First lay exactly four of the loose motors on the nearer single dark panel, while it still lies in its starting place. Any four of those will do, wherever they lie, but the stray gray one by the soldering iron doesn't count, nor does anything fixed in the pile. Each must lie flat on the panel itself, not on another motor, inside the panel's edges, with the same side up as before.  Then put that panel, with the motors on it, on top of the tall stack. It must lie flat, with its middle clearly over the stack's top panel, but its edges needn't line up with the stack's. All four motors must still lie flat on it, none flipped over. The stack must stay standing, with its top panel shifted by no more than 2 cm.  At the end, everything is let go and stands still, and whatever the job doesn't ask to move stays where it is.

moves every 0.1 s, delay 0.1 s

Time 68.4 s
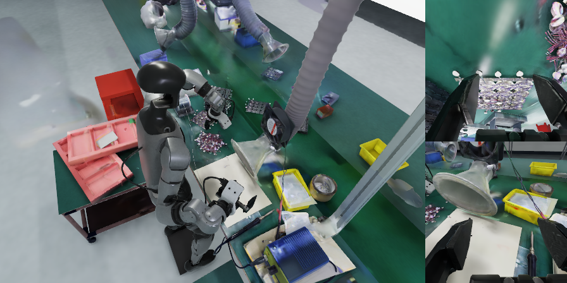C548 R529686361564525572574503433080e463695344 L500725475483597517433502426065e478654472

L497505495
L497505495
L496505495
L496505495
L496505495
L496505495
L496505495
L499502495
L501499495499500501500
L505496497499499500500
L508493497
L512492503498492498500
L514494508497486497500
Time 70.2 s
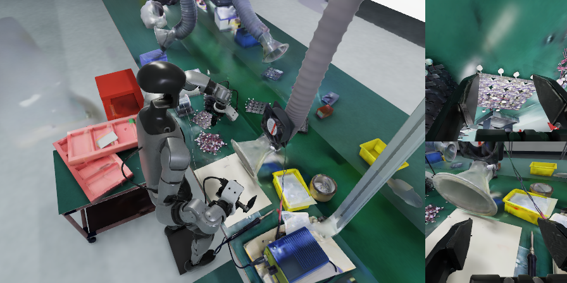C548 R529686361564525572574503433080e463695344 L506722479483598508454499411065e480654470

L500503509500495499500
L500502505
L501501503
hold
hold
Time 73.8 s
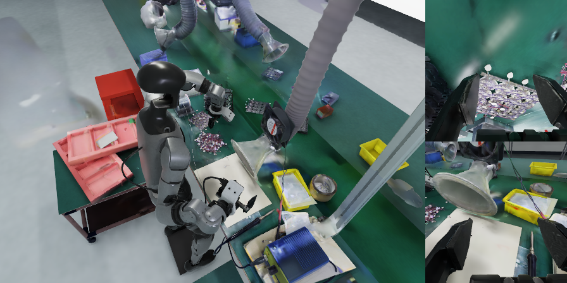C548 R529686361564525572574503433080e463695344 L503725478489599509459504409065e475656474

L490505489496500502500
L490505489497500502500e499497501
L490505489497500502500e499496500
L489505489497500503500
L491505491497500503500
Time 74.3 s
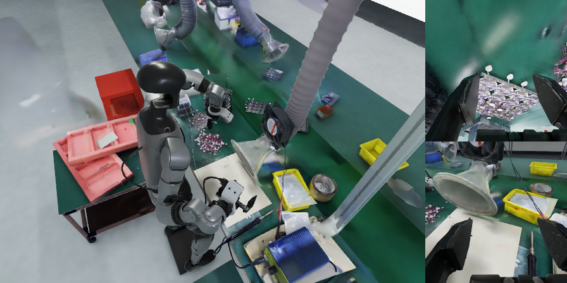C548 R529686361564525572574503433080e463695344 L501725476490599508459503409065e474655474

L492505492497500503500
L492505493497500503500
L493505493497500503500
L493505493497500503500
L493505493497500503500
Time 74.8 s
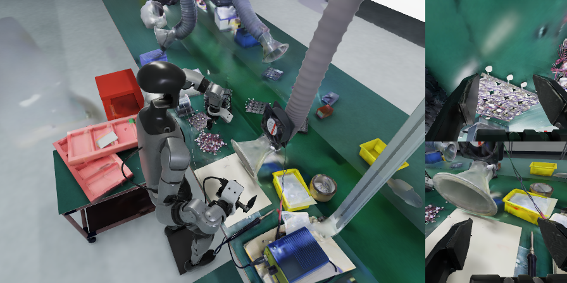C548 R529686361564525572574503433080e463695344 L501725476490599508459503409065e474655475

L493505493497500503500
L493505493497500503500
L493505493497500503500
L493505493497500503500
L492505493497500503500
L493505493497500503500
L493505493497500503500
L496502496498500502514
L499498498499500501514
L498497503499497501509
L498496507499494500500
L496496514498489500500
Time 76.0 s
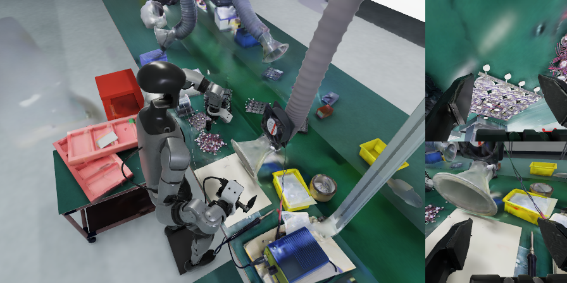C548 R529686361564525572574503433080e463695344 L500725475488599506461501408079e474655475

L492497518498486501500
L493501513498489501500
L494504508499493501500
L494506502499497501500
L494504500
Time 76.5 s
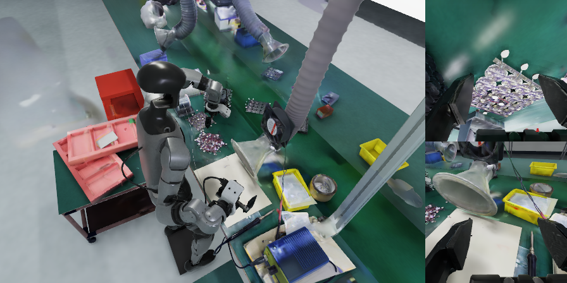C548 R529686361564525572574503433080e463695344 L498725480486599502474499403079e472655476

L492503498
L490503495498499501500
L490503493497500501500
L490503492497500502500
L490503492497500502500e497496501
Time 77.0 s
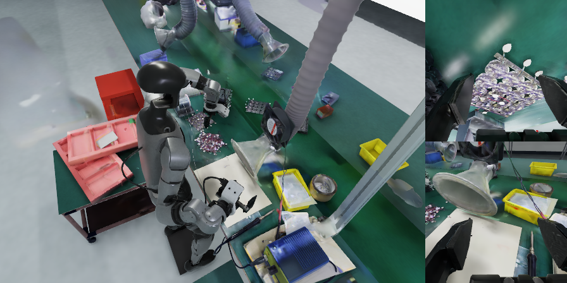C548 R529686361564525572574503433080e463695344 L496726481488599503475499403079e470655477

L490503492
L489504491
L490503492
L489503491
L489503491498499502500
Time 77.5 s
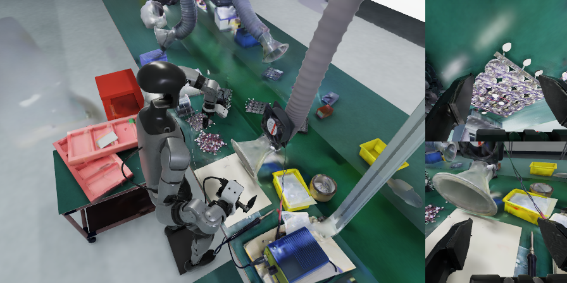C548 R529686361564525572574503433080e463695344 L495726480489599502475499403079e469654478

L489503491
L489503491
L489503491497500502500
L489503490497500502500
L489503491
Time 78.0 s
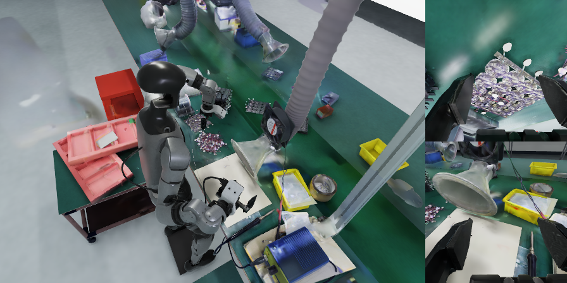C548 R529686361564525572574503433080e463695344 L492726478489599502475499403079e467653478

L490503490
L490503490
L489503490
L489503490497500502500
L489503490
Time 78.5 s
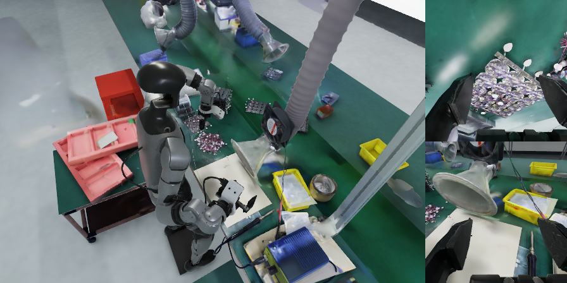C548 R529686361564525572574503433080e463695344 L491726477489599502475499403079e466653479

L489503491
L489503490
L489503490
L489503490498499502500
L489503490497499502500
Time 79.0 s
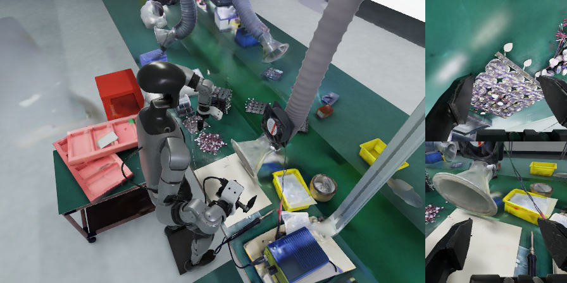C548 R529686361564525572574503433080e463695344 L489725476490599502475500403079e464653480

L489503490497500502500
L489503490497500502500
L488503490497500502500
L489503490497500502500
L489503490498500502500
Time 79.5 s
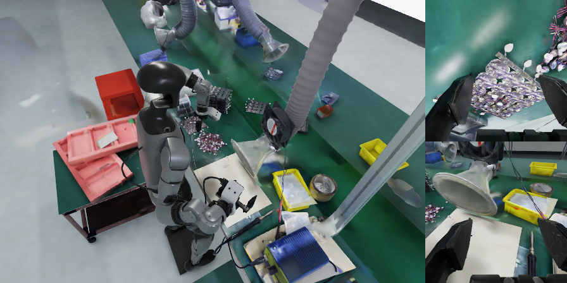C548 R529686361564525572574503433080e463695344 L487726474491600502475499403079e462653481

L489503490498500502500
L488503490497500502500
L488503490497500502500
L488503490497500503500
L488503490497500503500
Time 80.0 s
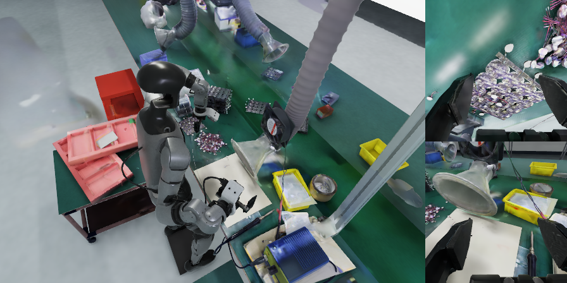C548 R529686361564525572574503433080e463695344 L485725473492600502475500403079e460653481

L488503490497500503500
L489503491497500503500
L491503493497500503500
L492503494498500503500
L492503495498500503500
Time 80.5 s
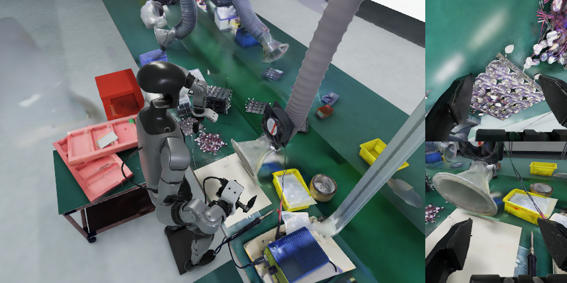C548 R529686361564525572574503433080e463695344 L484726472492600501475499403079e459653481

L492503495498500503500
L492503495498500503500
L493503495498500503500
L493503495498500503500
L493503495498499503500
L493503496498500502500
L493503496498500502500
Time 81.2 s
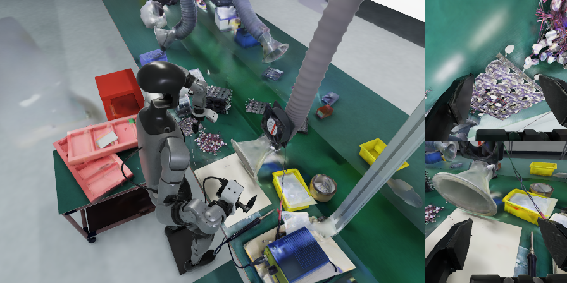C548 R529686361564525572574503433080e463695344 L484726471492600502475499403079e459653481

L493503496498500502500
L493503496498500503500
L493503496498500503500
L493503496498500503500
L494503496498500503500
L494503496499500503500
L493503496498500503500
L493503496498500503500
L494503496498500502500
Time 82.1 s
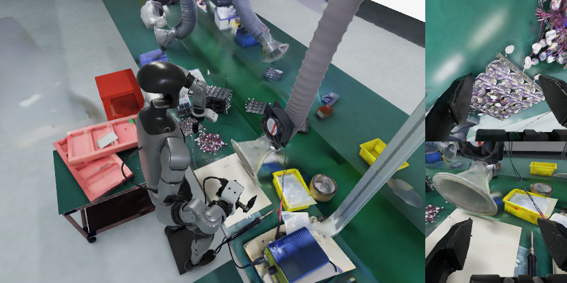C548 R529686361564525572574503433080e463695344 L483726471492600501476499403079e459653481

L492503495
L490503493
L488503492
L487503492498500502500
L487503492
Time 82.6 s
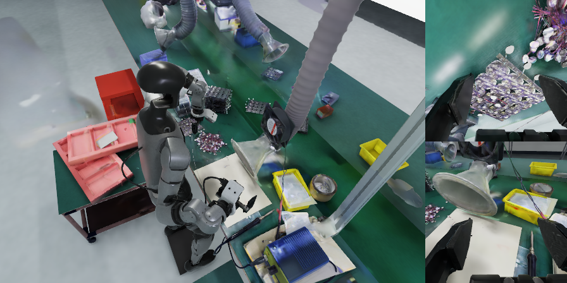C548 R529686361564525572574503433080e463695344 L483726471493600501476499403079e458653482

L487503492498500502500
L487503492
L486503491497500502500
L486503491
L486503491498500502500
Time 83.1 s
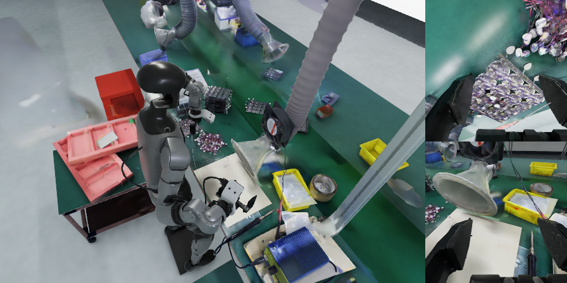C548 R529686361564525572574503433080e463695344 L480726469495600501476499403079e455652482

L486503492
L486502491498500502500
L486502491
L485503491498500503500
L486503491498500503500
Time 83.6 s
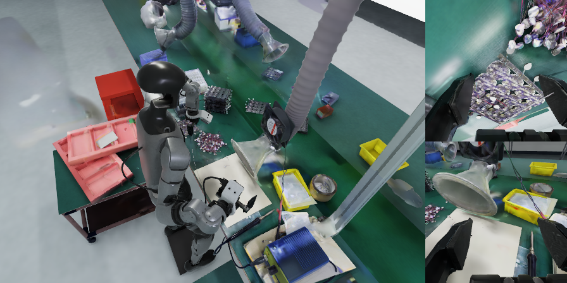C548 R529686361564525572574503433080e463695344 L478726468497600500476499403079e452651482

L485503491498500503500
L485502491498500503500
L485502491499500503500
L485503491499500503500
L485503491498500503500
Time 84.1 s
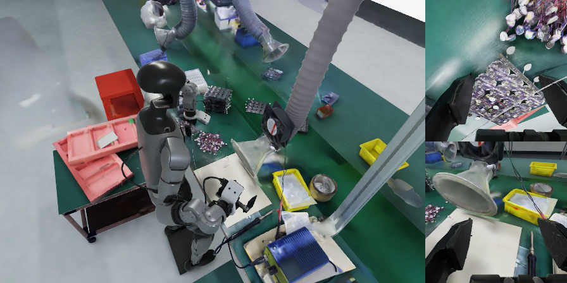C548 R529686361564525572574503433080e463695344 L476726466499600500475499403079e450650482

L485503491498499503500
L485503491498499503500
L484503491498500503500
L484503491498500503500
L484502492498500503500
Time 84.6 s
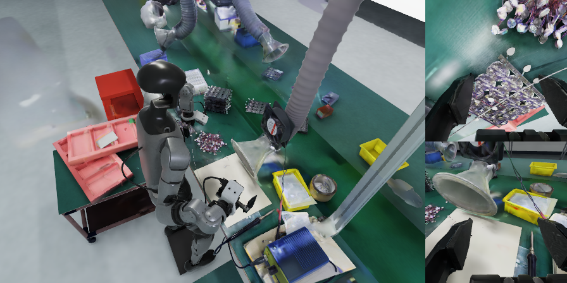C548 R529686361564525572574503433080e463695344 L474726465502600499476500403079e449649482

L485502492498500503500
L485502492498501503500
L486503493498501503500
L486503493498501503500
L486503492498500503500
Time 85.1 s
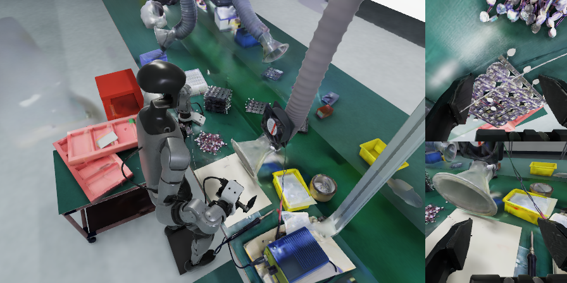C548 R529686361564525572574503433080e463695344 L471726463502600499476499403079e446649482

L487502493498500503500
L488502494498500503500
L489503495499501503500
L490503496499501503500
L491503496498501504500
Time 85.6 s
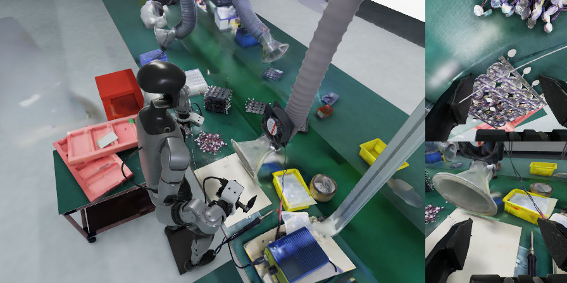C548 R529686361564525572574503433080e463695344 L470726462503600499476499403079e445649482

L491503496498500504500
L491503496498500504500
L491502496498500504500
L491502496499500504500
L491502496499500504500
L491503496499500504500
L491503496498500503500
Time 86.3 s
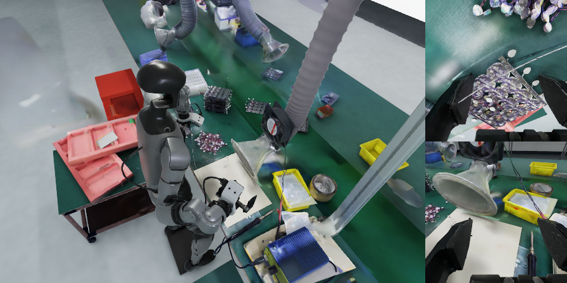C548 R529686361564525572574503433080e463695344 L470726462503600499476499403079e445649482

L491503496498500503500
L495500498
L499498500499501502500
L503492500499500498500
L508487500499500494500
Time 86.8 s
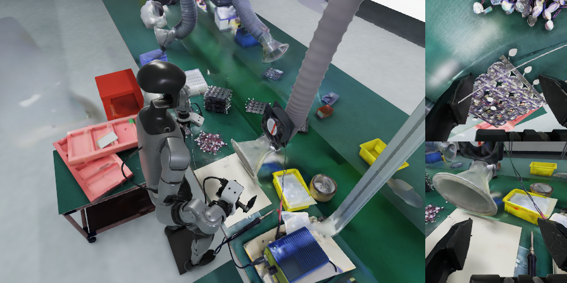C548 R529686361564525572574503433080e463695344 L470725463502600499476499403079e444649482

L509483499498502487500
L507482499497506483500
L507485501498509479500
L507488502500511478500
L508491503501512478500
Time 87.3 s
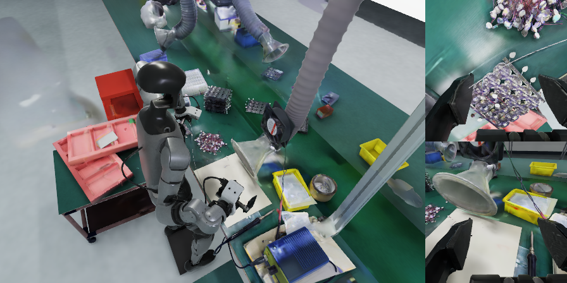C548 R529686361564525572574503433080e463695344 L472719464524597494474501403079e430648478

L507493503501513478500
L506494501502514478500
L504494500503515478500
L514488499506517474500
L531479503507513473500
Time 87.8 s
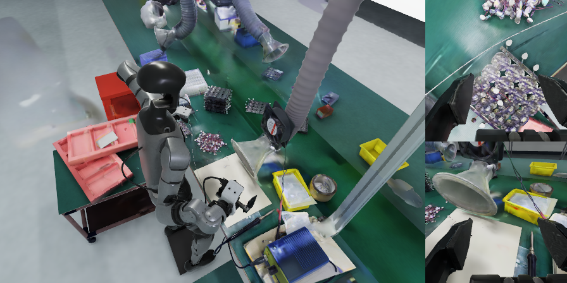C548 R529686361564525572574503433080e463695344 L468720465545589489463507408079e420641470

L521484500504507484500e510493502
L508493498501502495500e507495502
L504496499
L504497499
L500499498
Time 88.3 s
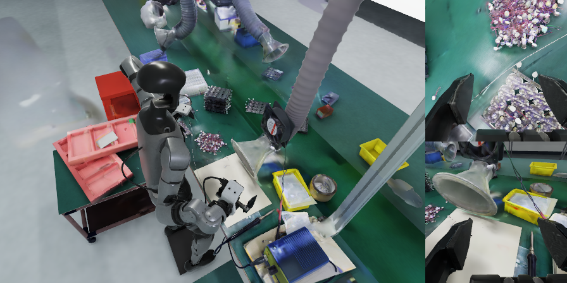C548 R529686361564525572574503433080e463695344 L475715465559580489456520412079e424637471

hold
hold
hold
hold
hold
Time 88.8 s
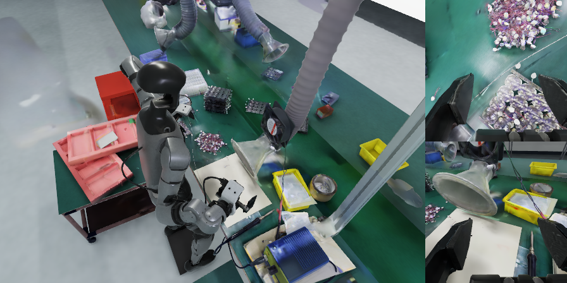C548 R529686361564525572574503433080e463695344 L475715465559580488457519412079e424637471

L498497500504504494500
L496494498509508488500
L493492497512511484500
L494490496513512482500
L494490495513512482500
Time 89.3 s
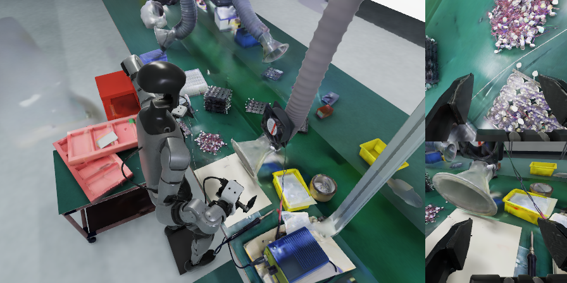C548 R529686361564525572574503433080e463695344 L474713465569572491454534418079e425637471

L491492494513512483500
L489493493513512484500
L487494493513512485500
L484494492514511485500
L482495492515510485500
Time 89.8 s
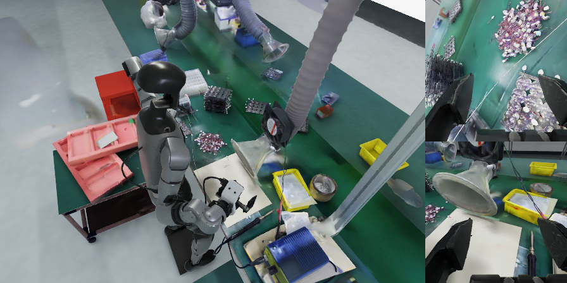C548 R529686361564525572574503433080e463695344 L472709463585552492456562435079e425640473

L478496492517508486500
L474497492517506486500
L467499491519503487500
L463500490520501488500
L461503489521499493500
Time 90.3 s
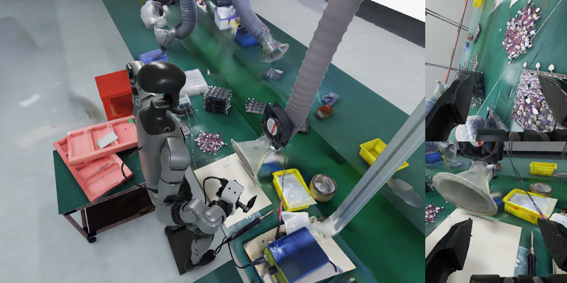C548 R529686361564525572574503433080e463695344 L464707461595531495470585457079e425647476

L470500493514499494500
L471497495515497490500e457507478
L492491502514499483500e459503478
L488494505522498479500
L483500507529499481500
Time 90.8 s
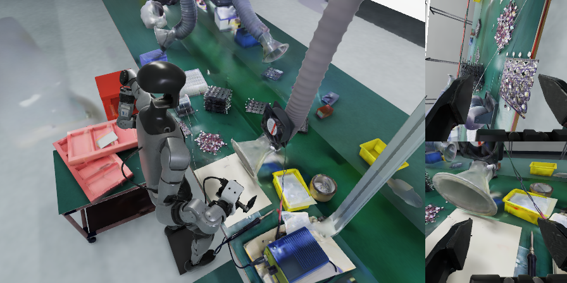C548 R529686361564525572574503433080e463695344 L448709456596528506475591468079e416656473

L485519499522500486500
L483533493514499495500
L490528493507501499500e485526472
L493528491504501502500e490523475
L498527493503501502500
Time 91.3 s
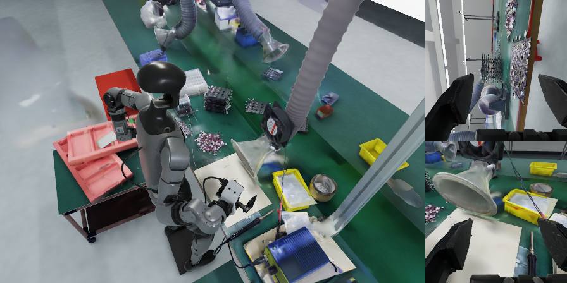C548 R529686361564525572574503433080e463695344 L444716458598506517495600494079e402667458

L500522495503501501500
L502514495
L507508495499501503500
L506505495498501502500
L507504495e496500492
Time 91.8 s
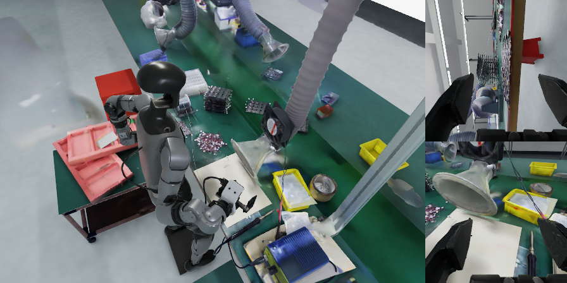C548 R529686361564525572574503433080e463695344 L447723458598504518496600499079e401674453

L506504496498501502500e496499491
L507502496
L504502496499502502500
L503502495
L503503495
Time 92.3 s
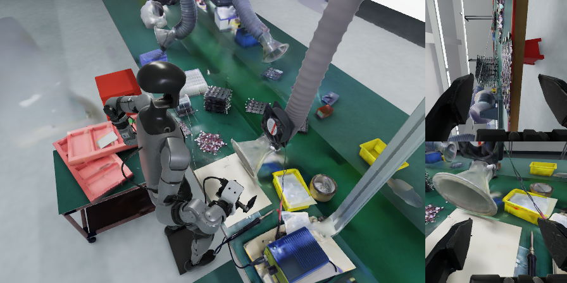C548 R529686361564525572574503433080e463695344 L451723459598504517496600498079e401674452

L505502496
L506502496
L504502496e497500494
L501502496e497499494
L498502495
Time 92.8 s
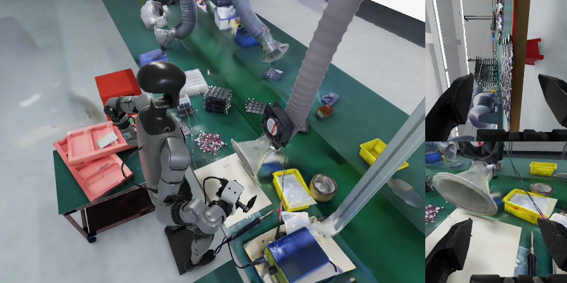C548 R529686361564525572574503433080e463695344 L454723459598504517496600498079e401675452

L497502494498501502500
L496503494498501502500
L496502494
L497502495
L498501497
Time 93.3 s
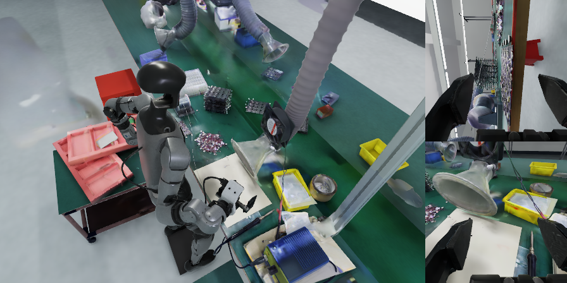C548 R529686361564525572574503433080e463695344 L453723459598505517495600498079e400675451

L499501498
hold
hold
hold
hold
L500501502502501497460
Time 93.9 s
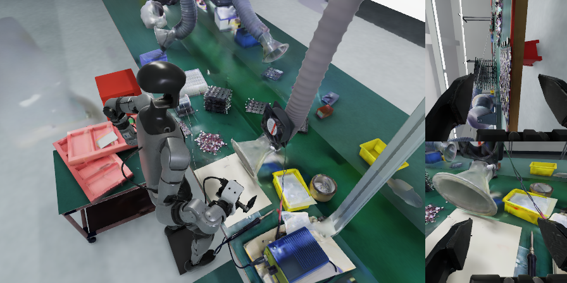C548 R529686361564525572574503433080e463695344 L453724458598506516494600497079e400675451

L501503503504503494460
L501502503503503495460
L500501501502502498468
L500499501501501499480
L501499501501500499492
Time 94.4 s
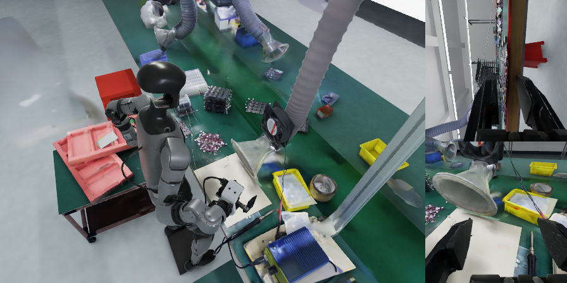C548 R529686361564525572574503433080e463695344 L453725459599501514499600500019e402677451

hold
L502499501
L502499501
hold
hold
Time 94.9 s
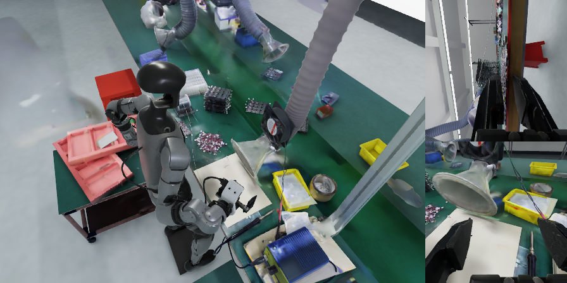C548 R529686361564525572574503433080e463695344 L453725459599501514499600500015e402678451

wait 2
L500500500500500500495
L500500500500500500495
L500500500500500500495
L500500500500500500495
L500500500500500500495
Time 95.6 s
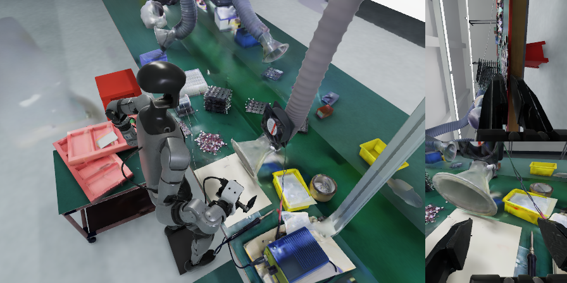C548 R529686361564525572574503433080e463695344 L453724459599500514500600501007e402678451

L500500500500500500495
hold
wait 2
L500500500500500500507
hold
hold
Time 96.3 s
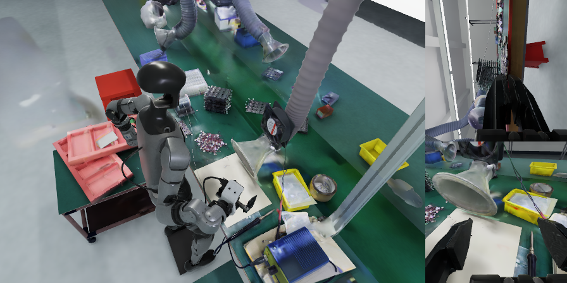C548 R529686361564525572574503433080e463695344 L453724459599500514500600501004e402677451

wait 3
L499495500
L499490499
L497484498
L497482498
L499487500
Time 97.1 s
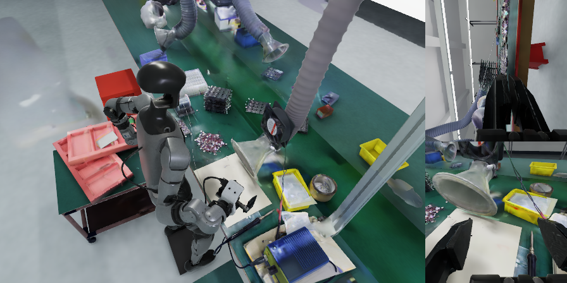C548 R529686361564525572574503433080e463695344 L453721458599500513500600500004e401675451

L500494502
L500499502
L499500502
L499500502
L499500502
L499500502
